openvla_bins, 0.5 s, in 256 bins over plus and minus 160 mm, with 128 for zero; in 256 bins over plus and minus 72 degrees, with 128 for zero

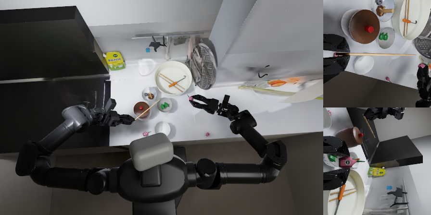R 192 -54 1056, -89 -34 30, 44 -80 41, 25. L -179 80 1047, 75 12 65, 42 68 -61, 6. Camera 1219, -1 -29 -96

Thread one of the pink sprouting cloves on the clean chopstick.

70 149 97 138 109 122 0 170 121 136 132 145 150 0
